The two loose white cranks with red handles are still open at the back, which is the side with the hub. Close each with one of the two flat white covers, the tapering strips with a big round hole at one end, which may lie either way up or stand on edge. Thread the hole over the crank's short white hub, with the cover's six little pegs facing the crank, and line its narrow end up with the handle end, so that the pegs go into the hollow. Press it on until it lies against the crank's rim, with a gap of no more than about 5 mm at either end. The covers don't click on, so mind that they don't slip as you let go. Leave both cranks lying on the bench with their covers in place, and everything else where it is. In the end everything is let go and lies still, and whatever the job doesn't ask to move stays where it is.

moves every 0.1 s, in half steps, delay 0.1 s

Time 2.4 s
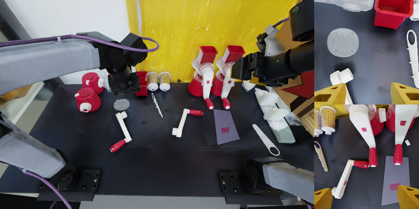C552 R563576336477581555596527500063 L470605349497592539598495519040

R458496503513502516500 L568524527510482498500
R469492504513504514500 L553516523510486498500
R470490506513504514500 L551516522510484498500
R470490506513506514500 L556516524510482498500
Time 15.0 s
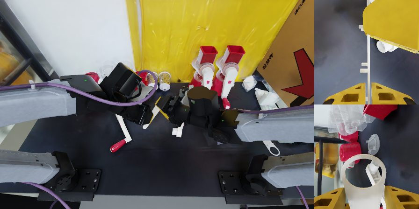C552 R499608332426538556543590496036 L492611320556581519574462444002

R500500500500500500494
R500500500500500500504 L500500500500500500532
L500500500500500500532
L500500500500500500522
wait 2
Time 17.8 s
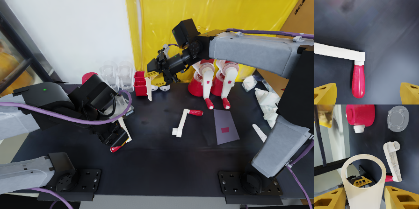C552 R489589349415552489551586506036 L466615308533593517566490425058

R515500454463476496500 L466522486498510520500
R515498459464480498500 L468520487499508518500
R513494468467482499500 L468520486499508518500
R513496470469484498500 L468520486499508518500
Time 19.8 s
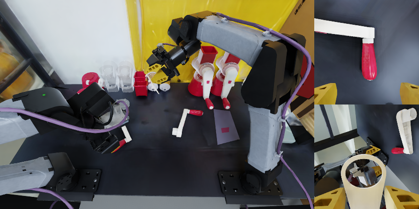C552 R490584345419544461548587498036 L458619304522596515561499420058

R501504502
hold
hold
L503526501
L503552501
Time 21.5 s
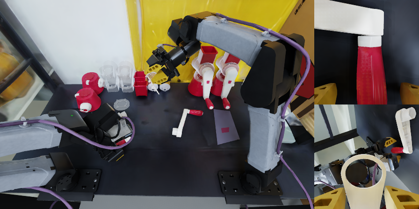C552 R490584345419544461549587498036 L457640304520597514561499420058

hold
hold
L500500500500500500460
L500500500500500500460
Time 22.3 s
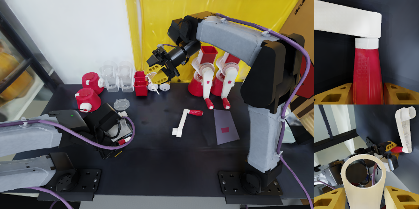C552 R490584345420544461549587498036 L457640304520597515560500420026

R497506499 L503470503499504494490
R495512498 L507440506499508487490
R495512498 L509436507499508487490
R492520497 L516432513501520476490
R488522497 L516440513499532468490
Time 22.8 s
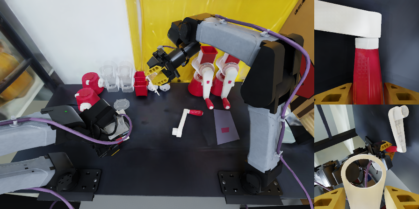C552 R490586344420545460550587497036 L456635305521597514559499420026

R485530496 L509446511499542463490
R483528496504500505500 L516444511502550458490
R479524496507500506500 L522442510506556454490
R475520493507500506500 L524440511511558450490
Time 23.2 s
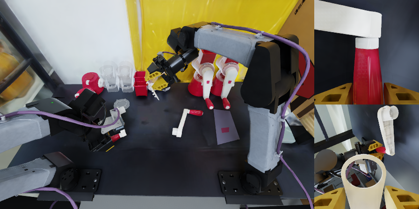C552 R490593345420545460551586495036 L453631307533594507550489414026

R470516491509500505500 L524440511513558449490
R469512489509500507500 L524442511515556448490
R475500491509500507500 L527448506512546458490
R475492491509500507500 L527450506515540459490
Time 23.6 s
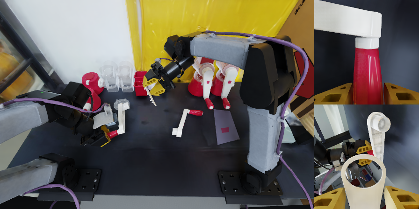C552 R487599343420545459551586495036 L452627309549587501529484406026

R475484491509500507500 L525450507515536459490
R474486490509500507500 L520450511513530460490
R477484488507500506500 L519454509514524466490
R478482490509500505500 L520454507514524466490
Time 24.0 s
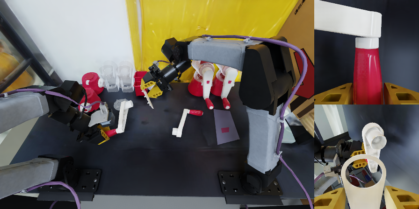C552 R485601343420545460551586495036 L453625310559581495513485402026

R478478490509500507500 L518454507514522466490
R475482487507500506500 L516454511512522462490
R477480486507500506500 L516454511511518465490
R480476489507500506500 L516458506509514470490
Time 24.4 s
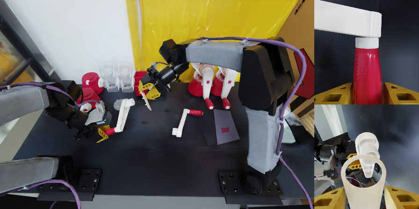C552 R483603342420545460551586495036 L452623311566575492502488401026

R486474493508500508500 L517462504508508477490
R491474493508500508500 L517464504505504481490
R491474493507500506500 L516466506503500481490
R491472493507500506500 L516468506502500484490
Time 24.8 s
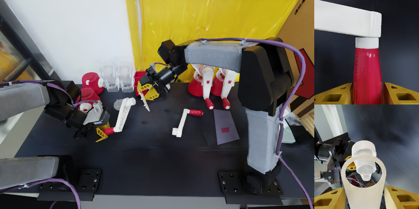C552 R482603342420545460551586495036 L453622310568573490496490401026

R492470492507500506500 L516468506502498484490
R495472493507500506500 L513474505500498485490
R497482497506500504500 L510482502500498489490
R498496501 L506490499499498492490
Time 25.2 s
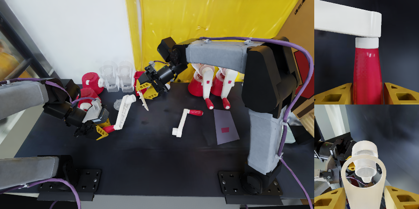C552 R481600341419544461549587498036 L454619311572569491496491400026

R500506500 L504494500
R500508500
R500506500
R500504500
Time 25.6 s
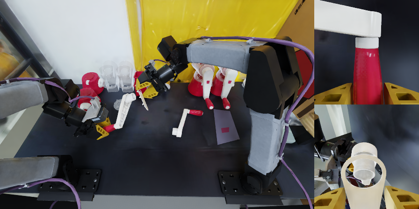C552 R481599341419544462548588499036 L455617311574567491496491400026

R500504500
R500504500
R500504500
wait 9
R493506494497498499500
R488508488497496499500
R481510482497494499500
R479512481497492499500
R484512483497494497500
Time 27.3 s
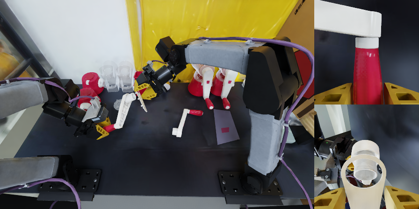C552 R479599339420544460548588500036 L455617311574567491496491400026

R490512487497496497500
R495508493
R499506492
R500508489497498497500
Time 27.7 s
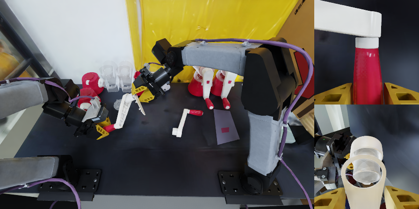C552 R478600336421544458549587501036 L455617311574567491496491400026

R500508489
R500508485
R501508482497496497500
R502506484
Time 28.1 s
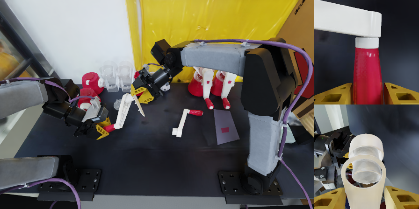C552 R477601335422544457549587501036 L455617311574567491496491400026

R500500489
R503500492
R505500496
R505500496
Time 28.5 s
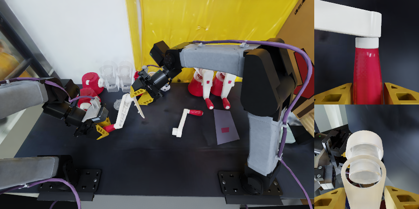C552 R477601333422545456550587501036 L455617311574567491496491400026

R505500496
R503500497
R503500497
R503500497
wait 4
R498500496
R496502495
R494502496504510498500
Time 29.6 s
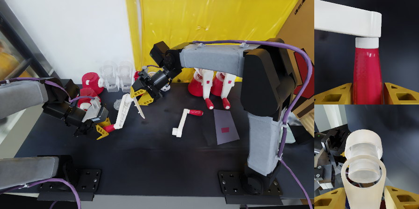C552 R477602333422545455550587501036 L455618311573567491496491400026

R491504495510520498500
R488498497516530497500
R481490502519536498500 L503496503
R474486505520538500500 L504496505
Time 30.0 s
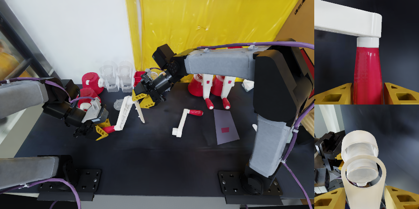C552 R478604332420549465552586501036 L454618311572568490496490401026

R473488507520538500500 L504496505
R469490509522542501500 L504496505
R466490512524546505500 L504496505
R465492515522544506500 L504496505
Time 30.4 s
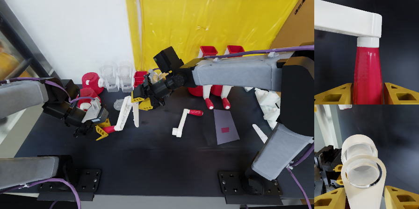C552 R477605331417554485555584501036 L454618311572568490496490401026

R465490515520540507500 L504496505
R465490515518534507500 L504496505
R472486512515526509500 L503496503
R477484512515528509500 L503498503
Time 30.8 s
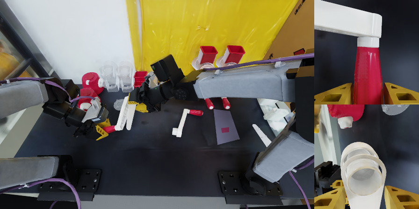C552 R474607332417556505556583500036 L454618311573568490497489401026

R479482511516532511500 L503498501
R481480511513528510500
R484480509506522508500
R483478507501514508500
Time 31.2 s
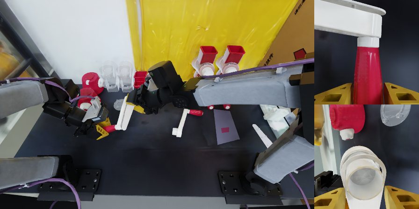C552 R472608333418555518556583499036 L454618311573568491497490401026

R483480505499510509500
R482482503500506511500 L500498496
R482482503500502511500 L500498496
R482482503500502511500 L500498496
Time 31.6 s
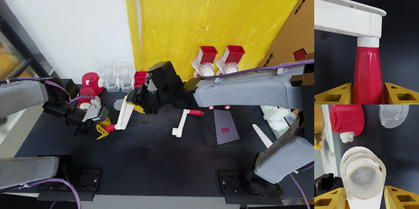C552 R472608333419555520556583498036 L454618312573568492497491400026

R482482503502502510500 L500498496
R482482503502502510500 L500498496
R482484503501502508500 L500500496
R484486503501500508500 L500500496
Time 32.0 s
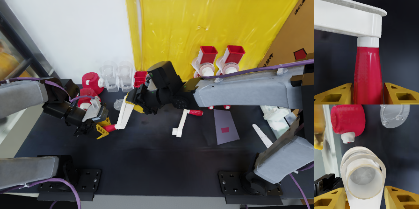C552 R472607333419554520555583496036 L454618312574567492497491400026

R486486502503500507500 L500500496
R486488502503498507500 L502500495
R487488501502498506500 L502500495
R487490501502498506500 L500500496
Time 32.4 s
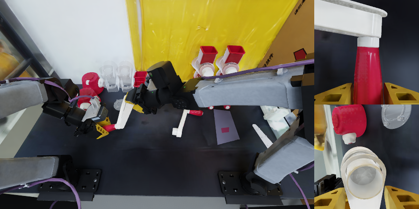C552 R472607334418554521554584496036 L454618312574567492498491400026

R487490501502498506500 L500500496
R487490501502498506531 L500502496
R487490501502498506531 L500502496
R493492503502498504519 L498504494
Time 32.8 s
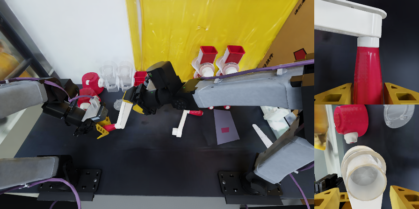C552 R470606332417552520553585497057 L455617312575566493497492400026

R504496514 L495508493496502506490
R507498517 L495508493497500508490
R506498513 L495508493497500508490
R525486509 L494508496496500506490
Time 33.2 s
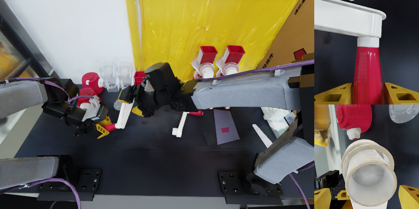C552 R469606331416552519552585498066 L455617312576565493496493400026

R542474502 L492510497494498507490
R561460489 L492510497494498507490
R579450475 L494508496494498507490
R565468470 L497506497495500504490
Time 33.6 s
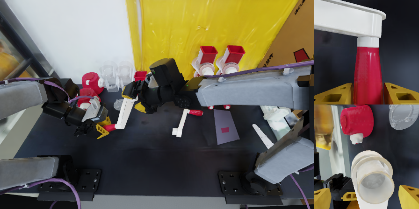C552 R473601334416549522550587497066 L455617312574566493496493400026

R545496474499496492500 L497504497
R528524475495496489500
R525536476494496485500
R524532479494498487500
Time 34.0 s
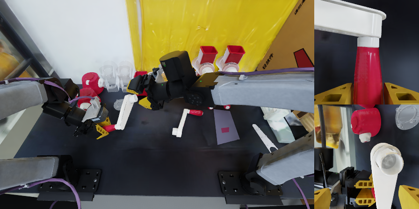C552 R477595333414547522547588499066 L454618312573568492496493400026

R523526482495498489500
R519520483498498490500
R512506488
R505494496
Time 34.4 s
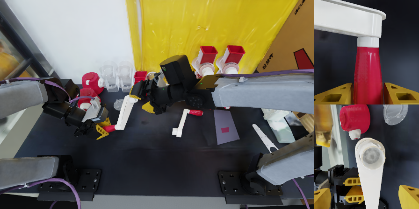C552 R480600331417552520552585496066 L454618311573568491496491400026

R503494501
hold
hold
hold
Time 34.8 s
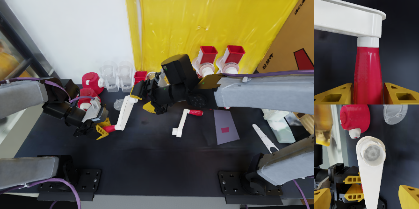C552 R480599330417552520553585498066 L454618311573568491496491400026

R517500525500508500500 L524508490500492504490
R535500550500516500500 L545520478499484509490
R540500559500518500500 L549524477502482510490
R547500565500520500500 L550526489505470511490
R547498563501520502500 L552528504503462512490
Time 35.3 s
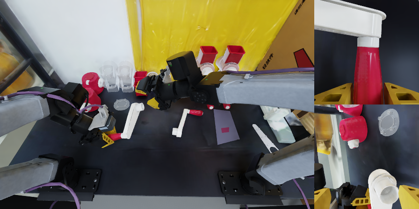C552 R485599337419552526552585494066 L461620304570570489496489401026

R549500564501520502500 L557530506505462511490
R560506533501512493478 L561526511507456510490
R569510503503502486478 L565524520509452507490
R571514478505496481488 L567518524512450503490
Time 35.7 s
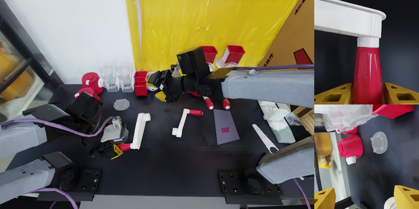C552 R494600346423553534553584489051 L468627296563577491504485401026

R577518471504492479500 L570516531515448500490
R582526467502490475500 L573512534519446498490
R583532466501488471500 L578512534520448496490
R585534464499486472500 L563516540517454493490
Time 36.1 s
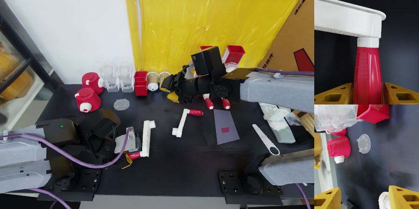C552 R507601343428559536561579492045 L476633291555583498516487402026

R585534459499486472500 L551516548517460488490
R585538459496486471500 L540512548518468486490
R584536457496484471500 L540502542517478495490
R584536457496484471500 L537496534512486503490
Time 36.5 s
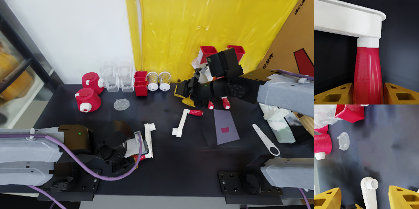C552 R520604339435568535571570496045 L479639291549587505529489405026

R585538455494482472500 L525500533509488516490
R584536453494482472500 L516500528508488523490
R584536453494482472500 L502506521504490529490
R583536451493482473500 L496508515503490532490
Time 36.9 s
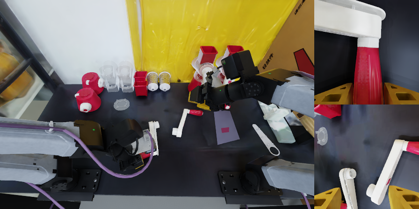C552 R534607335444576533580559501045 L483640294541591507531493405026

R583536451493480473500 L493508514502490534490
R583536451491480473500 L491506510501492537490
R581534450492480475500 L489504509499492538490
R582534447492480475500 L486504508501494523490
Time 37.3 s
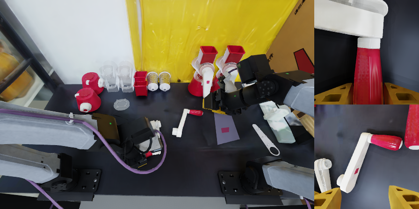C552 R548611331453583531588548505045 L484640295526596505533496406025

R582532447491478473500 L486504508507494510490
R580532448489478474500 L486504508508494499490
R583534449488478472500 L486504508508494499522
R585534448488478472500 L488502507508494499522
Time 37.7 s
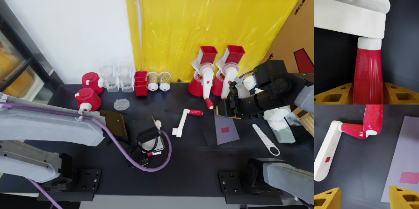C552 R562614326461588528592537510045 L484640295520598504533497406026

R584534447488478472500 L491500510508494499519
R582532447488478472500 L494500511508494499500
R581532446487478475500 L494500511508496499500
R580530448487478475500 L498500510506496499500
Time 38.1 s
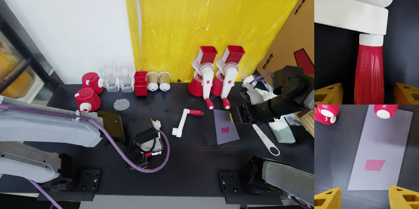C552 R576617322472592526596524515045 L483640295520598505534498406046

R580530448485476476500 L500472511506498498500
R577532447483476477500 L504444514506498498500
R572534450481476480500 L506422515505498496500
R547528458481480486500 L518426516505500491500
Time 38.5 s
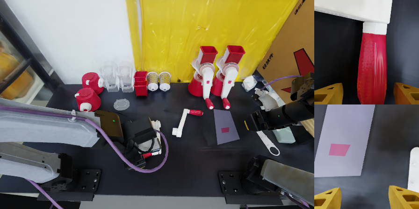C552 R591620317484596524597511521045 L481638294518598505535499406046

R537524465483482490500 L521432524506502489500
R532522469485486491500 L516444526505502491500
R535522470486490493500 L519444529505504491500
R530520474487492495500 L524444527506506489500
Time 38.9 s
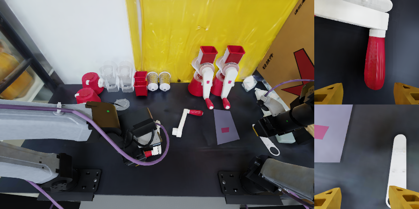C552 R598622314490598520596504527045 L481630297519598507536499407046

R524518479488492497500 L525448524505506487500
R518516481490494498500 L524454520503506488500
R517516484490494498500 L523456518503506488500
R518514486492496497500 L525456518503506488500
